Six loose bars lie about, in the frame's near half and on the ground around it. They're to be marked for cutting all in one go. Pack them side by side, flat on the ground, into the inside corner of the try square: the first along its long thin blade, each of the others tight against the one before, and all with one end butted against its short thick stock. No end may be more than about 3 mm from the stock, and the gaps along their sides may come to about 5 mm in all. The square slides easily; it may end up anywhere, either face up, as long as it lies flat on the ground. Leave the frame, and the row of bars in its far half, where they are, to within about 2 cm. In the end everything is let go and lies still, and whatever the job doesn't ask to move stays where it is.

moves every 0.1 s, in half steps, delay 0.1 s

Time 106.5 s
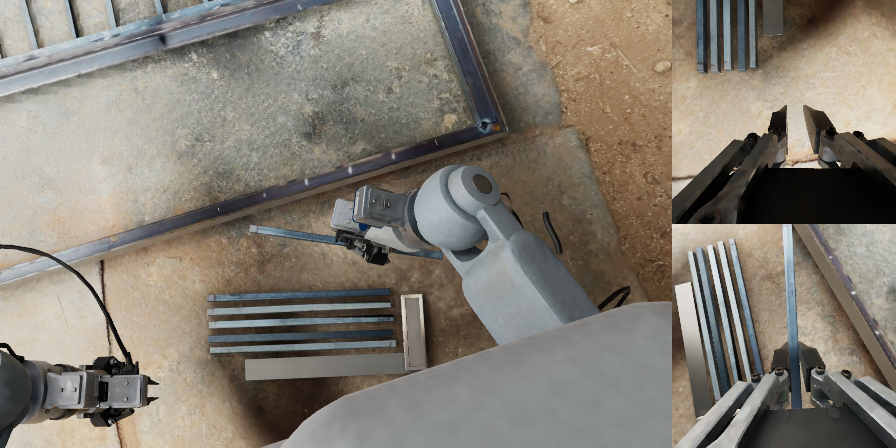C577 R501775304459591504512501599011e586701226 L435781249542591502502501400018e401660175

R431528456500480500490
R443528463500482500490
R462524476500488500490e494504522
R471518482500492500490e501502522
R490510492
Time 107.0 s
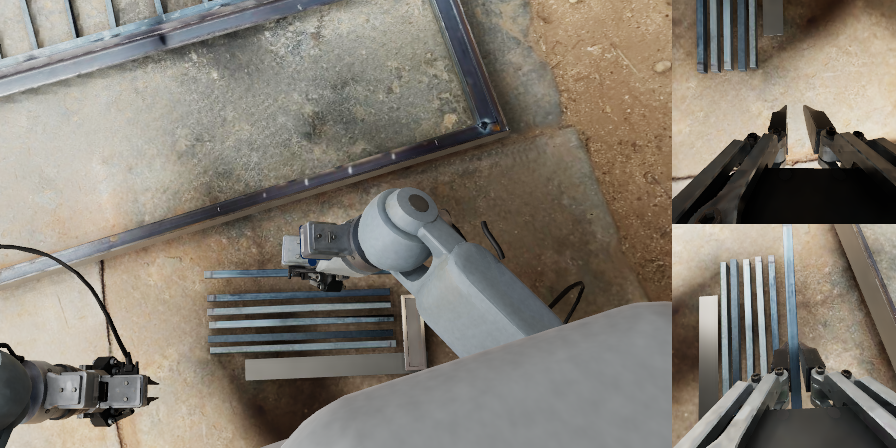C577 R486781294458591498497501600011e581703230 L435781249542591502502501400018e401660175

R495504497
hold
hold
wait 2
R500508498
R500518498
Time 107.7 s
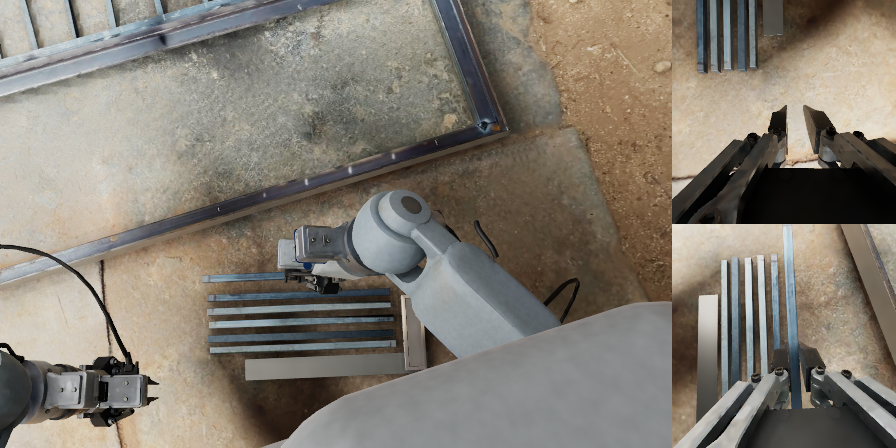C577 R485782294458591497496501600011e581703231 L435781249542591502502501400018e401660175

R502534498
R499544496
R502548498e503502516
R502548498e507502523
R504542499
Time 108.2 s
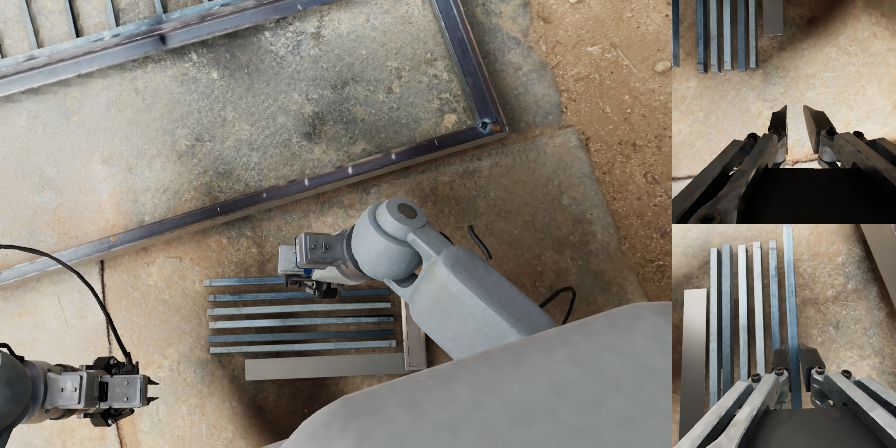C577 R485791294458591497496501600011e580703232 L435781249542591502502501400018e401660175

R503534497
R500522498
R498516500e508500517
R498506502498500500514e510500516
R502504502500498500507
